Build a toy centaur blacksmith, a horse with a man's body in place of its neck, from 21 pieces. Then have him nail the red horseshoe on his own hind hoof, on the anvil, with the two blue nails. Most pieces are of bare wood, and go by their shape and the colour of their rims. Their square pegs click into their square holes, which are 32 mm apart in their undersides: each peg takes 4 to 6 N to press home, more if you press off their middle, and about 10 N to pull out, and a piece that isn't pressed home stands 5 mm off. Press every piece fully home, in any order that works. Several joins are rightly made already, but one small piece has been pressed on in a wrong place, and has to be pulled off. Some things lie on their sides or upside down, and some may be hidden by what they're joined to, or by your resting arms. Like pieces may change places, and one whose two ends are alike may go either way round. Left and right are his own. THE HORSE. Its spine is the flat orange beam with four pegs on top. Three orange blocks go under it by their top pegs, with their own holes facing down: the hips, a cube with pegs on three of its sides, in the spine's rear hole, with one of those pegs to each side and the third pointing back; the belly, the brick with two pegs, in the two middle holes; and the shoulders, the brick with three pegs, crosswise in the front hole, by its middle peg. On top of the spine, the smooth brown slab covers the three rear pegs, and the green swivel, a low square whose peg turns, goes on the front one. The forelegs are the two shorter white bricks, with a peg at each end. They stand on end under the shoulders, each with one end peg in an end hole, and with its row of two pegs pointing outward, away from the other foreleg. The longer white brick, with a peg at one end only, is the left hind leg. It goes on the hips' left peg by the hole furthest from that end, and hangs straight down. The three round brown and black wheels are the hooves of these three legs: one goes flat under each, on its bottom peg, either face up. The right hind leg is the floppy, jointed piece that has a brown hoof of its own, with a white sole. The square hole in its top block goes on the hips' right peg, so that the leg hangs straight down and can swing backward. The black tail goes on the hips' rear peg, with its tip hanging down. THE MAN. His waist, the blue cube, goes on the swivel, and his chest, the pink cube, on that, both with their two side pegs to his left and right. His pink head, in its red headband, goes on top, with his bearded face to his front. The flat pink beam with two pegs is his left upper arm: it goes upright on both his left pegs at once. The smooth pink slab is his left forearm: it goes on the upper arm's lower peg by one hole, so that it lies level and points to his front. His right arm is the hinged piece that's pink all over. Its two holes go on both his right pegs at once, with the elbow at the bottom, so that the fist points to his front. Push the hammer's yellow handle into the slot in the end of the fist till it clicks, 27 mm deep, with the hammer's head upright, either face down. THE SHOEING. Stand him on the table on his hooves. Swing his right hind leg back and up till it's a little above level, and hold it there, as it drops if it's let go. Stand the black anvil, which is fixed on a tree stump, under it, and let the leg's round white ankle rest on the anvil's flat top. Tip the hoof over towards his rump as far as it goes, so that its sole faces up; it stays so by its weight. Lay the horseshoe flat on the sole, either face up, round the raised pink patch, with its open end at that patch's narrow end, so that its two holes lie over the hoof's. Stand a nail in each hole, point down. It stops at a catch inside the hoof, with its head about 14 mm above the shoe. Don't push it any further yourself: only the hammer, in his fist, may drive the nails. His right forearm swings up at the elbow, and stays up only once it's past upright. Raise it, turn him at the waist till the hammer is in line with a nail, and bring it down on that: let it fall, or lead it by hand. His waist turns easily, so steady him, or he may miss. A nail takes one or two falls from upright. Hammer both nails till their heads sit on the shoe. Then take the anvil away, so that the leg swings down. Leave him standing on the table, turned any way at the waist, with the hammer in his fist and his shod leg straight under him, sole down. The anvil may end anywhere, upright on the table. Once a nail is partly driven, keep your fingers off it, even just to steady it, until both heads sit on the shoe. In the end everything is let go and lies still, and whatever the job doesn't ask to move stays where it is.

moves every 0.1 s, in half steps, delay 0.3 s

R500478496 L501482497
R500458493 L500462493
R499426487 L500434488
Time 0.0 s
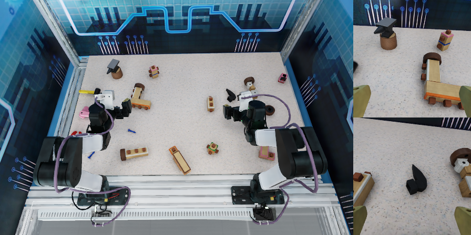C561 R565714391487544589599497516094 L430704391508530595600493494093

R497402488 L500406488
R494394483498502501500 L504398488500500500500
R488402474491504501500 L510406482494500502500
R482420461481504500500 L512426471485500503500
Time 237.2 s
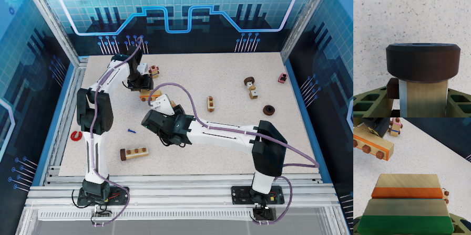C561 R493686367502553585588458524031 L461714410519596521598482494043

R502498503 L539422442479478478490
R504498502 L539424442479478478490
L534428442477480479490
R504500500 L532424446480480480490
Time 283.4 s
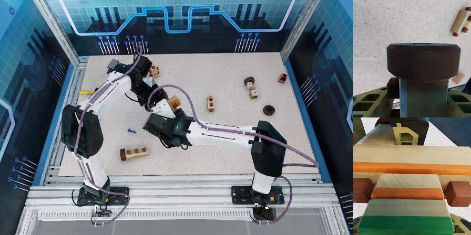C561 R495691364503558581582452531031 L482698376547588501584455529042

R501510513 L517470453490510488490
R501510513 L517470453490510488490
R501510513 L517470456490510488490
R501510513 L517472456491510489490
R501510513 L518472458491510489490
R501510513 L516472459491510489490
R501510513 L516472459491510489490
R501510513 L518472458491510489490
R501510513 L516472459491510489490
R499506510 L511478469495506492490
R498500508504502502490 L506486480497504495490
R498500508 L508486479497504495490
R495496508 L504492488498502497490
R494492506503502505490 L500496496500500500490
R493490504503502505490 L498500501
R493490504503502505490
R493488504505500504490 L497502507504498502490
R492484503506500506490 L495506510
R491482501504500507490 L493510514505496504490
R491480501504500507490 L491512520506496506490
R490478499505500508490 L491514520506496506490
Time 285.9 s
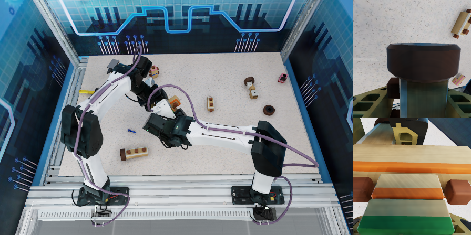C561 R495691364503558581582452531031 L482698376546589502584455530042

R492478503507502507490 L494512516505498504490
R492478503507502507490 L494512516505498504490
R492478503507502507490 L493512514503498505490
R492478503507500507490 L493512514503498505490
R492478503507500507490 L491512513
R492478503507502507490 L491512513
R492478503507502507490 L493512512
R492478503507500507490 L493512512
R492478503507502507490 L493510512
R492478503507502507490 L493510512
R492478503507502507490 L493512512
R492478503507500507490 L493512512
R492478503507502507490 L493510512
R492478503506502506490 L493512512
R492478503506500506490 L493512512
R492478503507502507490 L493512512
R492478503507502507490 L493512512
R492478503506502506490 L493512512
R492478503506500506490 L493510512
R492478503506502506490 L493510512
R493478504506502506490 L493510512
R497506495497498499490 L506492506501500494490
R501526490490496492490 L514476500501502487490
R503538486485494488490 L521466499503502482490
R505546485484494486490 L524460489501504480490
R509552485481494486490 L530454481499506477490
R507550486481494486490 L530454481499506477490
R509556485480494484490 L533448474497508473490
R508560483480494484490 L537444469496508472490
R510562482479494482490 L539440465495510470490
R511562484479494482490 L538438466495510470490
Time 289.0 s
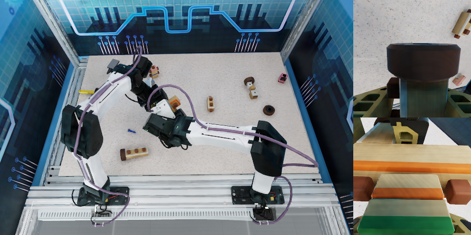C561 R495691364503559581582452531031 L482698376546589502584456531042

R511564484478494481490 L540436462494510468490
R513568482478494481490 L545432459495512466490
R513572482475494480490 L547428455493512464490
R515574483475494480490 L550424452492514462490
R514574481475494480490 L550424452493514464490
R513574482475494480490 L548424453493514464490
R514574484475494480490 L548424453493514464490
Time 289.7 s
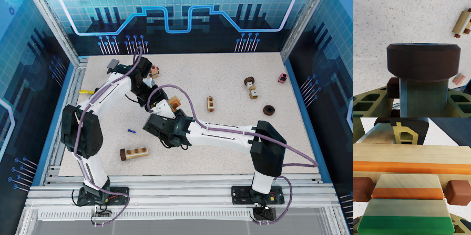C561 R495692364504559581582452532031 L482699376546589501584455531042

R514574484475494480490 L548424453493514464490
R513574482475494480490 L548424453493514464490
R513574482475494480490 L548424453493514464490
R513574482475494480490 L547424451493514464490
R514574484475494480490 L548424453493514464490
R513574482475494480490 L548424453493514464490
R513574482475494480490 L548422453493514464490
R513574482475494480490 L547424451493514464490
R516566485478496481490 L543428456493512467490
R517562486479496482490 L538434459494510468490
R519558488482498483490 L535438461495510470490
R519558488482498483490 L535438461495510470490
R520552490482498483490 L529440464495508474490
R519548493485500484490 L526444469497508476490
R522544493486500485490 L522448472498506478490
R522540493489502486490 L520450473497506481490
R522540493488502484490 L520450473497506481490
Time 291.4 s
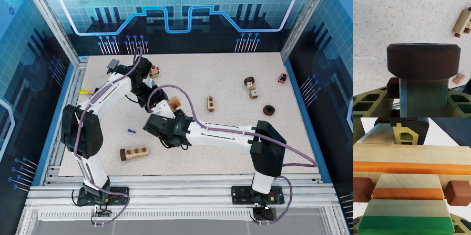C561 R495692364504560580582452532031 L482699376547588501584455531042

R522540493488502484490 L520450473499506479490
R522540493489502486490 L520450473499506479490
R522540493489502486490 L520450473499506479490
R520540494489502486490 L519448474497506481490
R520540494489502486490 L519448474497506481490
R520540494489502486490 L519450474497506481490
R520540494489502486490 L519450474497506481490
R520540494489502486490 L519450474497506481490
R520540494489502486490 L519450474497506481490
R520538494489500486490 L519450474497506481490
R520538494489500486490 L519450474497506481490
R520538494488500484490 L519452474497506481490
R520538494488500484490 L519452474497506481490
R518532498490500488490 L518456469495508482490
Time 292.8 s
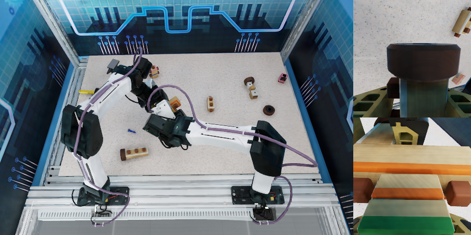C561 R495692364504560580582452531031 L482699376547588501584455531042

R514524503495502492490 L520460464492508484490
R515526502494502490490 L520462464492508484490
R515520505495502492490 L518466462490510485490
R512516507497502495490 L519470459490510485490
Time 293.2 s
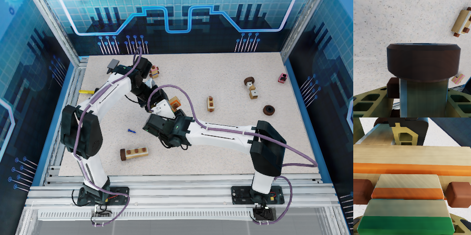C561 R495692364504559580582453531031 L482699375547588501584455530042

R510514508497504495490 L519472459489510486490
R510514508497504495490 L519472459489510486490
R510514508 L519470459490510485490
R510514508 L519472459489510486490
R510514508 L519472459489510486490
R510514508 L519472459489510486490
R510514508 L519472459490510485490
R510514508 L519472459489510486490
R510514508 L519472459489510486490
R508510505498502497490 L513478473492506488490
R506506501 L507484486497504492490
R507508503 L509482485497504492490
R503504501499500498490 L504488495500502496490
R502502499 L501492502501498497490
R501500497 L498494508503498498490
L498494508
R500500496 L497496514504496500490
R498498494 L495500518506494501490
R497496495500498500490 L492502524507494503490
R496494493 L490504528509492503490
R495494492 L488506534510492505490
R496494493 L489506531510492505490
R497494495 L488506529509492506490
R497494495 L488508529509492506490
R497494495 L488506529509492506490
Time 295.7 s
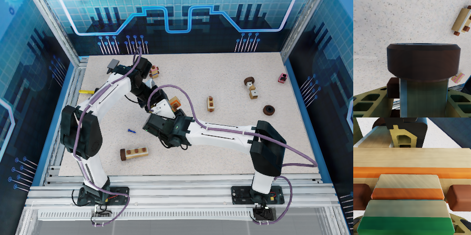C561 R495692364504559581583453531031 L482698375548588500584455531042

R497494495 L488506529509492506490
R497494495 L488506529509492506490
R497494495 L488506529509492506490
R497494495 L488506529509492506490
R498494494 L490506528510494505490
R498494494 L493506526509496503490
R498494494 L495506525509496503490
R500494496 L495506525509496503490
R498494494 L493506526509496503490
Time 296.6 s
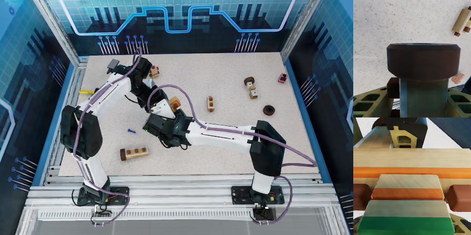C561 R495692364504559581583453530031 L482698375547588501584455532042

R498494494 L495504525509496503490
R500494496 L495504525509496503490
R500494496 L493506526509496503490
R498494494 L495506525509496503490
R498494494 L495506525509496503490
R500494496 L495504525509496503490
R500494496 L493504526509496503490
R498494494 L495504525509496503490
R498494494 L495504525509496503490
R500494496 L495504525509496503490
R500494496 L495504525509496503490
R498494494 L495506525509496503490
R500496496 L495504525509496503490
R499498498 L495504525508496502490
R500500500 L495504525508496502490
L496504524508496502490
L495504522508496502490
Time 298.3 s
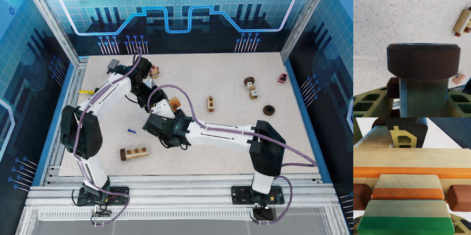C561 R495692364504559581583453530031 L482699375547588501584455531042

L495504522508496502490
L495504522507496503490
L495504522507496503490
L495504522507496503490
L495504522507496503490
L495504522507496503490
L495504522508496502490
L497502514506498501490
L499502506503500501490
L499500498500500500490
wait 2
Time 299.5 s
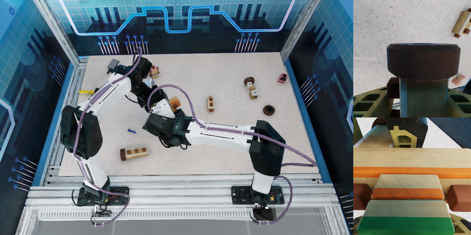C561 R495692364504559581583453530031 L482699375546589502584455531042

hold
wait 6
R506508498498500497540 L511492484494504494490
R512518500495500492540 L520482468490510488490
R513518501496502493532 L522480464489510486490
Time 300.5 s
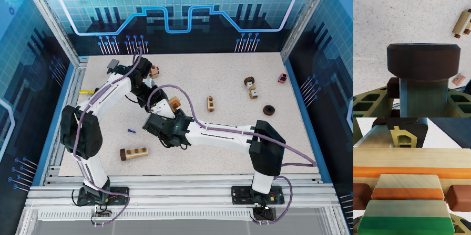C561 R495692364504559581583453530031 L482699375546589502584456531042

R513520501494502494507 L526480462488510484490
R512502478494502494500 L520480464481504481490
R510484453494502494500 L513480465475498480490
R506466432494500494500 L511480465470492479490
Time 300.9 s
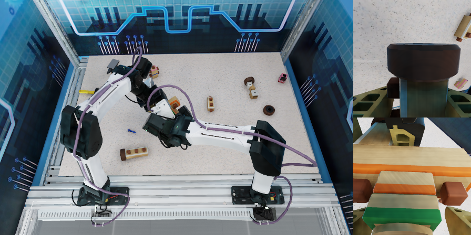C561 R495692364504559581582453531074 L481699376544590504585457531042

R505450426494502499500 L506480465466490477490
R509444432496504500500 L507480462463488476490
R506462451490494499500 L505482459456484471490
R502482466485480498500 L502482458450478470490
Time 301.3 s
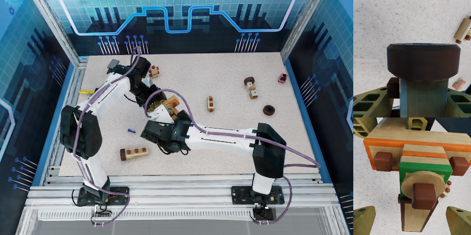C561 R493690356501561580580451536075 L479699377545589504583457535042

R490502480480470499500 L499484458443474467490
R477516486476460496500 L498488456441470467490
R465530489475454497500 L498490456438470466490
R455536493473450498500 L500492455435470466490
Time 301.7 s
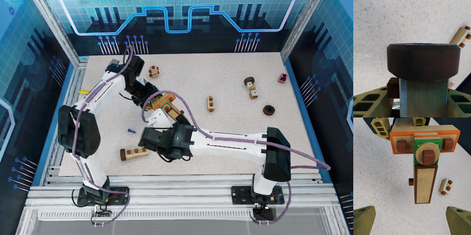C561 R491682348494562578578455542075 L475698379549587503576456548042

R452532495472448501500 L502490456435470466490
R448526493473448506500 L504492457434468464490
R447528491473446506500 L504492457433468462490
R446532490472446508500 L504492457433466462490
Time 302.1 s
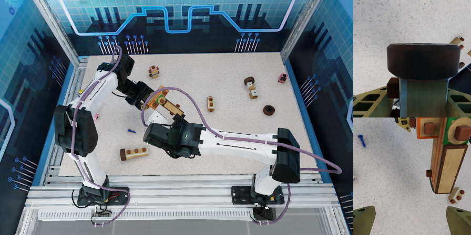C561 R487684346480570568566458563075 L470698380555584501562459567042

R445542488472444508500 L503490460433466462490
R444550486472444508500 L506486461435466461490
R443560485472444508500 L505484463434466459490
R443570485471444507500 L505484463435466458490
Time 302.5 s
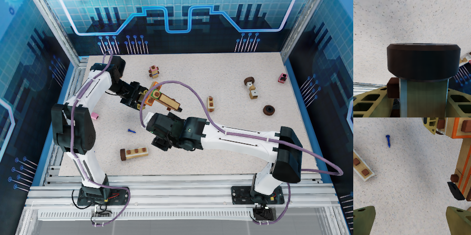C561 R481687345464577553549467581075 L464699380561579498544468584042

R441582486470442505500 L506482465434466457490
R443588485469442503500 L506482465434464457490
R445584481468442506500 L510478467437466457490
R445578481468442509500 L511478469440468458490
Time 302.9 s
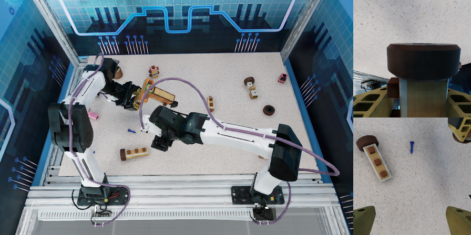C561 R475693344451580535528476593075 L459700381567574498525480595042

R443572482469446511500 L514476470445472459490
R443560485472450511500 L518476469450478459490
R445544488475458513500 L523476469456484461490
R451532491481472515500 L528474470463490464490
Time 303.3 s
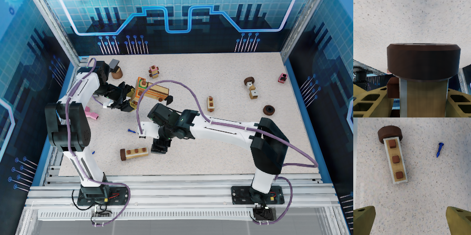C561 R469706342447584512503488599075 L455700381572569499506495600042

R460530493484482512500 L531474471467494464490
R465528497488490510500 L533474470471496466490
R466530498488494508500 L533476470471498466490
R469530501488496508500 L531476471472498468490
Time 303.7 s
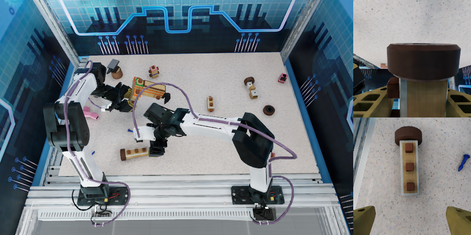C561 R464713339445584497486495599075 L453700381574567500498503600042

R468528499487496506500 L531474471475500468490
R469528496487496506500 L531474471475500468490
R468530494487496506500 L531474471475500468490
R471526492487496506500 L531474471475500468490
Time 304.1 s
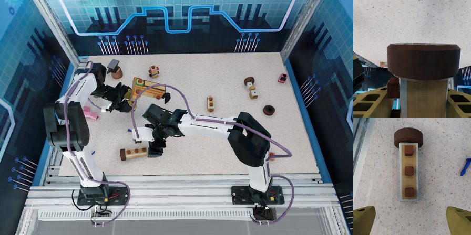C561 R462715340444583496485495599075 L453700380575566500496505600042

R474520493487496506500 L531474471475500468490
R479518492486496504500 L531474471475500468490
R479516492486496504500 L529474474478500469490
R479516492486496504500 L525472477480500472490
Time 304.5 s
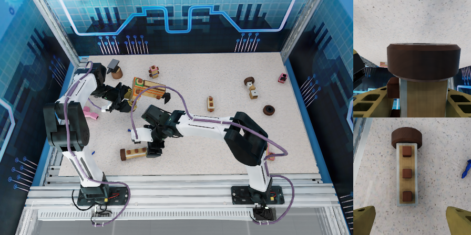C561 R460717340444583496485495599075 L453700380575566499496505600042

R480518491486496504500 L521472482487500475490
R480518491486496504500 L519472485489500479490
R480518491486496504500 L519472488493500481490
R482518490486496504500 L519472488493500481490
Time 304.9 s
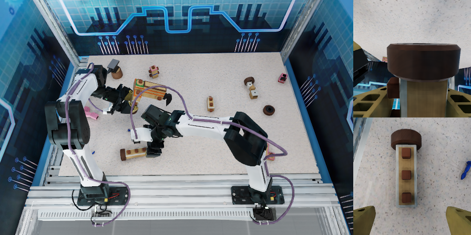C561 R460717340444583496485494599075 L455701378578562495497512599042

R480518491486496504500 L517472489493500481490
R480518491486496504500 L517472489493500481490
R482518490486496504500 L517472489493500481490
R482518490486496504500 L517474489493500481490
R480518491486496504500 L517474489493500481490
R482518490486496504500 L515476490495500484490
R482518490486496504500 L515478493495500484490
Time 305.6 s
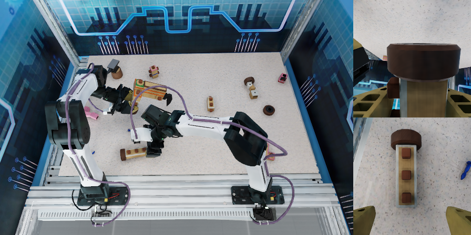C561 R460717340444583496485494599075 L455701378579561495497513599042

R482518490486496504500 L513478494496500486490
R482520490486496504500 L513478494496500486490
R482520490486496504500 L513478494496500486490
R484516494488496503500 L513478494496500486490
R484508494489496505500 L513478494496500486490
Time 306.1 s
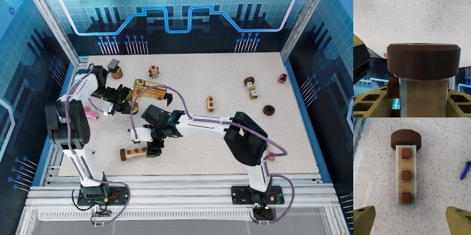C561 R460717340444582496484494599075 L456700377580560494497514599042

R485506495489498505500 L511480495497500488490
R487508494491498504500 L508484497499500491490
R488508496491498504500 L506490501
R488508496491498504500 L504492502
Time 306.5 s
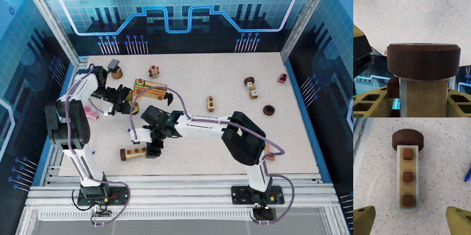C561 R459718340443582494484496599075 L456699377581558493497516599042

R488508496491498504500 L504494502
R488508496489498502500 L501494502
R488508496489498502500 L501494502
R491508497492498503500 L501494502
